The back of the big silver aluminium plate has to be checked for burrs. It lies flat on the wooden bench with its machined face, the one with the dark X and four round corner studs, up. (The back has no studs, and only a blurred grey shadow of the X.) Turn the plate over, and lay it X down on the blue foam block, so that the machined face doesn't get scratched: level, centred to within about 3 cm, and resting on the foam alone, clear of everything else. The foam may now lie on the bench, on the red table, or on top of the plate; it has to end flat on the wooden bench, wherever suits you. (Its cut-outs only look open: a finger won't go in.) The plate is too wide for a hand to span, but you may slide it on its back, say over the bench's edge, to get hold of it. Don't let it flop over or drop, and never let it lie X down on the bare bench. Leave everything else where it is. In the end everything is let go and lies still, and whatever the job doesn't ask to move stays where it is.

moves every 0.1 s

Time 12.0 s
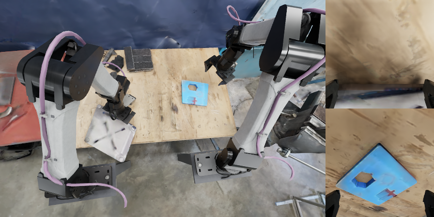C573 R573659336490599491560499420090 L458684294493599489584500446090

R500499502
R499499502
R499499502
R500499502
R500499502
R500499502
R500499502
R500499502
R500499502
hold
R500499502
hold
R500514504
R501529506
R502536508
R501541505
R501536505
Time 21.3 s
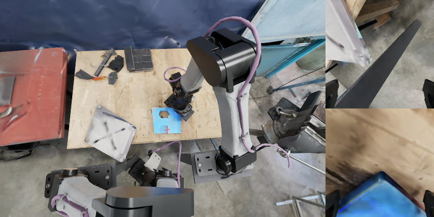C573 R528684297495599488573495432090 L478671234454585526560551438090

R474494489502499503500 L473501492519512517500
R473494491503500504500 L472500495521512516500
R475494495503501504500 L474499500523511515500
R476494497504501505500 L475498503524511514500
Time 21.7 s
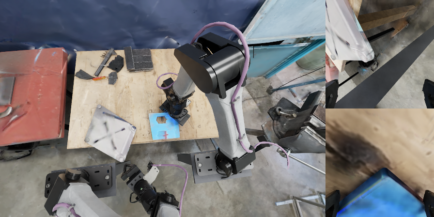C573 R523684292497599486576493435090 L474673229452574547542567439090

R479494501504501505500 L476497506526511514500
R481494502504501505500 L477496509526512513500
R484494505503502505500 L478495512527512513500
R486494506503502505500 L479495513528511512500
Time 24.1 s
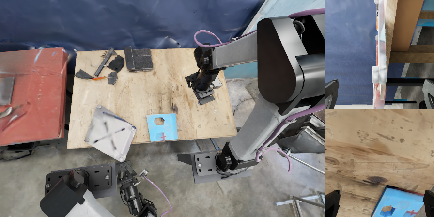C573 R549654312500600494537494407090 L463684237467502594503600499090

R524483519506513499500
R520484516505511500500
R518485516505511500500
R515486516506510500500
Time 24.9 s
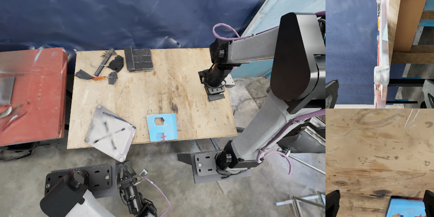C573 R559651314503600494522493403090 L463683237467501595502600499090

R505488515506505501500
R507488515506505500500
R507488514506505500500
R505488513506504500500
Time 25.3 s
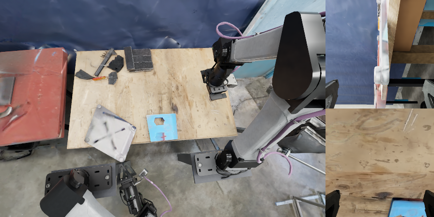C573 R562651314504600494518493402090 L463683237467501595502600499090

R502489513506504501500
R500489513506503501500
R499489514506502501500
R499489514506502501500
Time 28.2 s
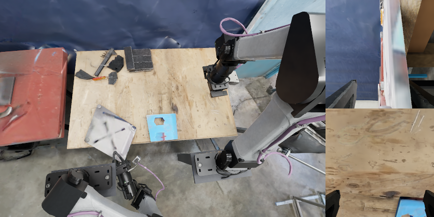C573 R562648318503600499516499401090 L454682251462499593499600500048

L497506515499503498490
L498505509500502499460
L498503506500501500460
L497502505501501500479
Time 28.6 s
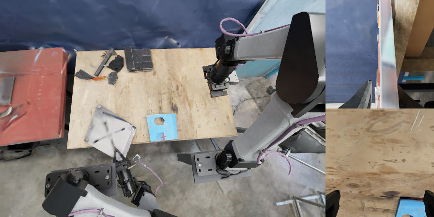C573 R562648318503600499516499401090 L455683253464501593501600499018

L497500504501501501483
L497500504501501501483
L497500504501500501483
L497500503
L498500502
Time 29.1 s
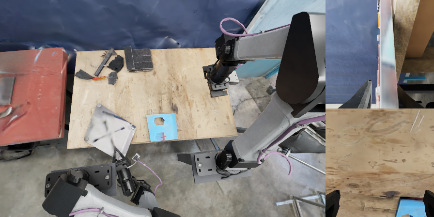C573 R562648318503600499516499401090 L454683254464501593500600499018

L499489501503500504490
L499477500505500509490
L499462500507500513490
L499448500510500518490
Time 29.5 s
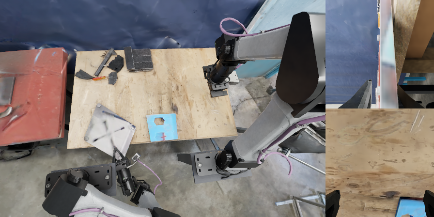C573 R562648318503600499516499401090 L454683254464501593500600499018

L505438501508500519490
L512430501508501521490
L524424504506503524490
L534423506504505527490
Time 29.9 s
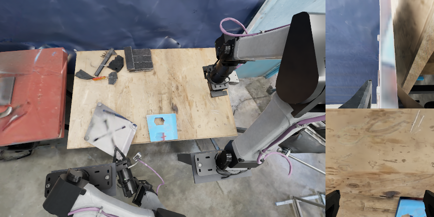C573 R562648318503600499516499401090 L457676254464504593503600497018

L528432505505506528490
L533432507504509532490
L536431508504511535490
L542427510503512537490
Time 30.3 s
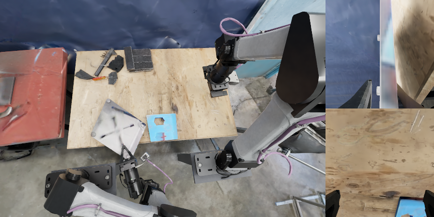C573 R562648318503600499516499401090 L467669256469505595498600494018

L534434507504510534490
L538436507503512534490
L539436507502513535490
L543433509501513535490
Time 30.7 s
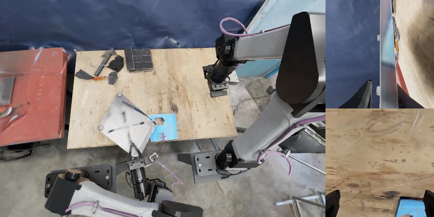C573 R562648318503600499516499401090 L478659258478503598485599493018

L545427508501513536490
L546427507501514536490
L533441504500512546490
L520456502499508555490
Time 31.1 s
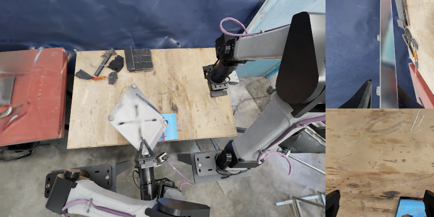C573 R562648318503600499516499401090 L489646260490502599464593495018

L509469500497504565490
L504475500497501571490
L502477499496499578490
L503477499496498582490
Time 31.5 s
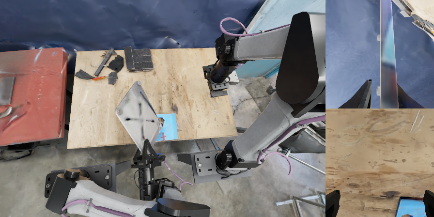C573 R562648318503600499516499401090 L490645260493500600420559494018

L502478499495498587490
L502478499495498590490
L502478499494498592490
L502478499494498593490
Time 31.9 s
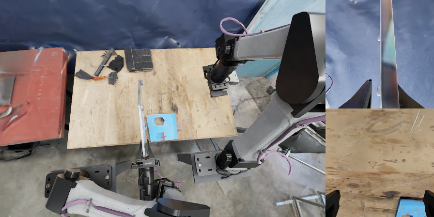C573 R562648318503600499516499401090 L490645260493500600401489493018

L502478499494498592490
L503478499495498590490
L503478499495497589490
L503478499495497588490
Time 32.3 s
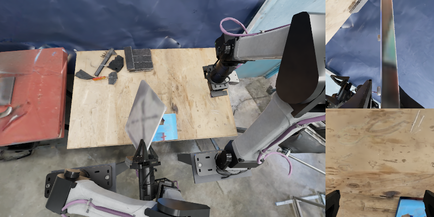C573 R562648318503600499516499401090 L490645260493500600435425495018

L514487498497501572490
L525497498498505557490
L533508498500508544490
L533516499501511538490
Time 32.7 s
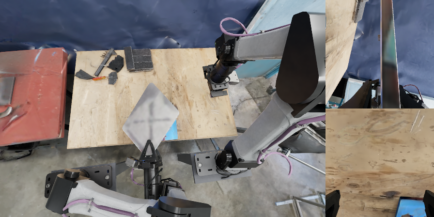C573 R562648318503600499516499401090 L497650260497501600470405500018

L522508499502509532490
L519510499503508528490
L518512499503508525490
L518516499502508523490
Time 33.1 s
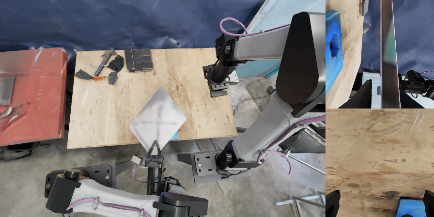C573 R562648318503600499516499401090 L502659260506500600485401501018

L515513500502507521490
L513509499502505517490
L511509499502503513490
L508507499502503512490
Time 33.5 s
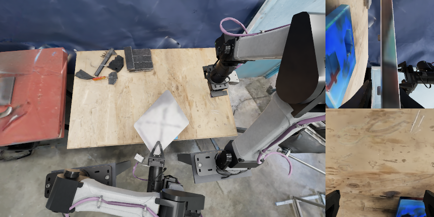C573 R562648318503600499516499401090 L505666260512500599493400501018

L507503499502502512490
L507499499502502511490
L507498499502501511490
L507498499502501511490
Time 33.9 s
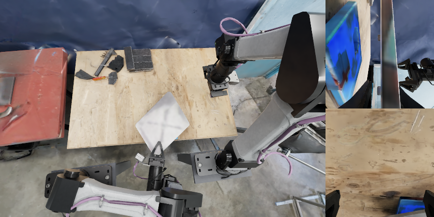C573 R562648318503600499516499401090 L506669259515500599494400501018

L506498499502501511490
L505497499502501511490
L505494500502500511490
L504492500502499511490
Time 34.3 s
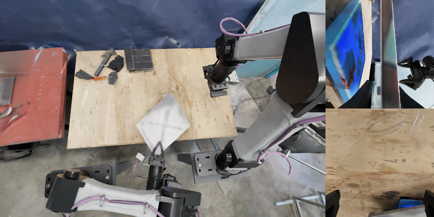C573 R562648318503600499516499401090 L506671260517500599495400501018

L504491499502499510490
L504490499502499510490
L504490499502499510490
L503490499502499509490
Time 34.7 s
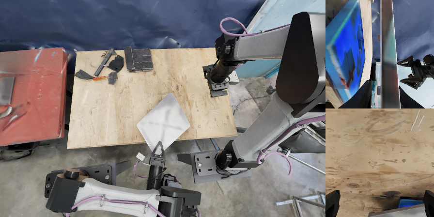C573 R562648318503600499516499401090 L507671260517500599498400500018

L503491499501499508490
L503493499501499507490
L502493499501499505490
L502494499
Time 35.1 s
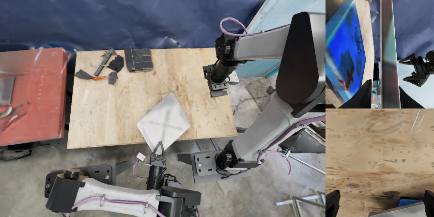C573 R562648318503600499516499401090 L507670260517500599505400499018

L503494499
L502494499
L500497499
L498499498
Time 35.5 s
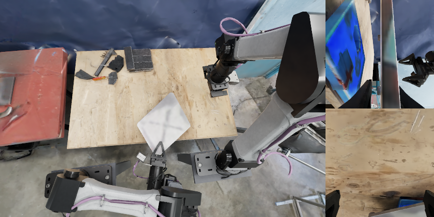C573 R562648318503600499516499401090 L507670259517500599504400499018

L495502498
L493504497
L491506497
L490508497
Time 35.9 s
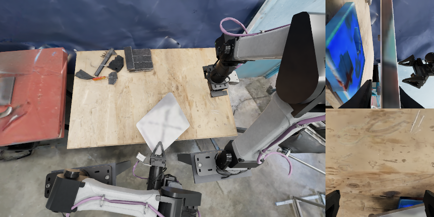C573 R562648318503600499516499401090 L506670259515500599504400499018

L491511498
L492514499
L491516499
L491519500
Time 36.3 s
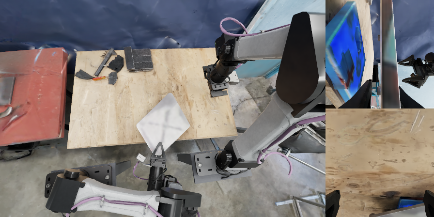C573 R562648318503600499516499401090 L507671259515500599503400499018

L490520500
L490520500
L490520500
L491520500
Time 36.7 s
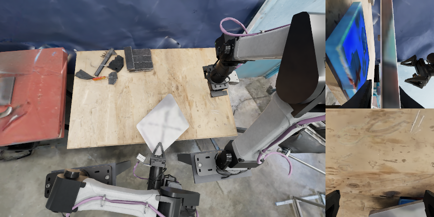C573 R562648318503600499516499401090 L507673259515500599503400499018

L491519500
L490519500
L490519500
L490518500
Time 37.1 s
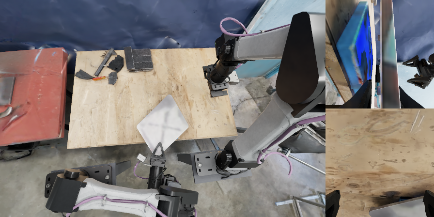C573 R562648318503600499516499401090 L506676259515500599502400499018

L490519500
L491519500
L491518500
L491518500501501503490
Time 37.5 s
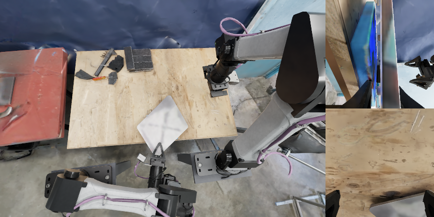C573 R562648318503600499516499401090 L507679259515500599501400500018

L490517500501501504490
L490517500501501504490
L489519501501502504490
L488522501501503504490
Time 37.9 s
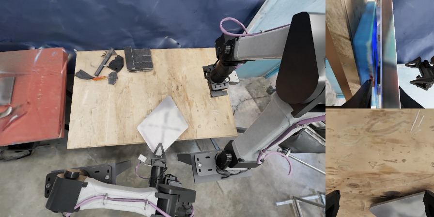C573 R562648318503600499516499401090 L507680259513499599501400499018

L487523501501503505490
L500500500500500500490
L500500500
hold
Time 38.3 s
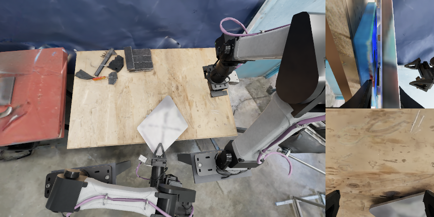C573 R562648318503600499516499401090 L507680258511499599500400499018

L502502499
L502502499500502500523
L502502499500502500523
L502502499500502500520
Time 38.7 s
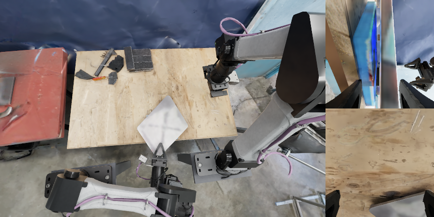C573 R562648318503600499516499401090 L508679258511499599499400499039

L501502499
L500503500
L498502500
L497502495500500502514
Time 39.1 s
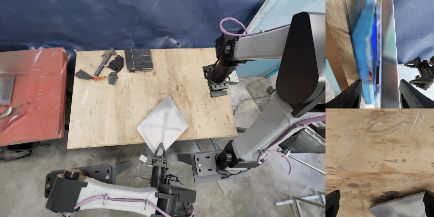C573 R562648318503600499516499401090 L508679258512499599499400499043

L496502489499500502514
L495503477499500501525
L494503470498498499518
L494506469497497495509
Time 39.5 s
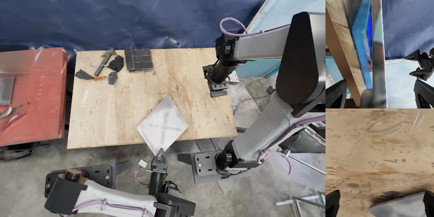C573 R562648318503600499516499401090 L508679251516499599506400498071

L493506478497496494500
L493507484496495494518
L493507486496495494518
L494507487496495494510
